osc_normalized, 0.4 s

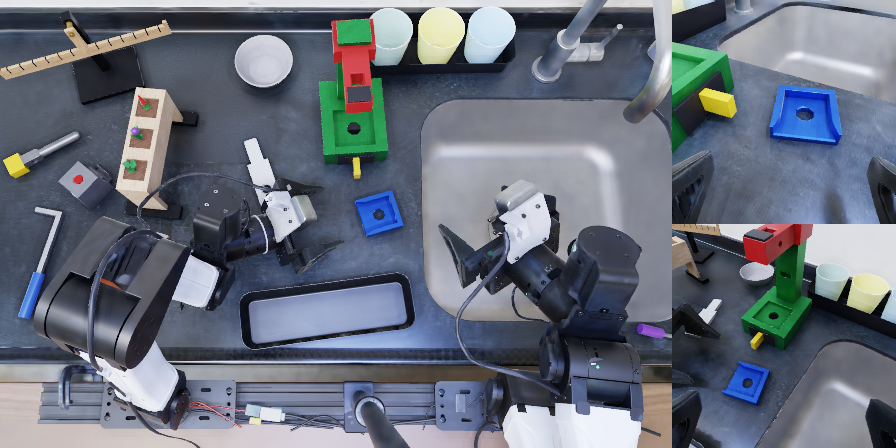R 246 -179 202, 74 47 -49, 54 -84 0, 94. L 281 17 44, 33 -90 -30, -93 -35 3, 90. Camera 60 0 885, 24 0 -97, 1 -100 0

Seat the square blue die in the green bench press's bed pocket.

[0.000, 0.000, 0.000, 0.000, 0.000, 0.000, -1.00, 0.015, -0.039, -0.081, 0.008, 0.028, -0.007, -0.89]
